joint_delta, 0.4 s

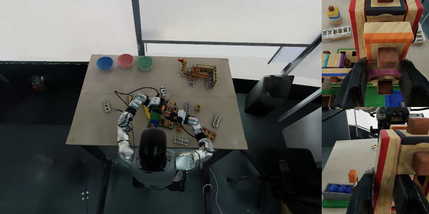R joints -35 -50 36 13 58 -12 58, 303 -56 142, 22 98 1, 98 -22 0, 20. L joints -85 29 -62 56 -44 0 -81, 338 -24 147, -19 -84 -51, -97 22 -1, 31. Camera -180 -18 1139, 48 0 -88, 4 -100 2

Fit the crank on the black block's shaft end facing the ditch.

R500500500500500500500480 L503504500476497514512469
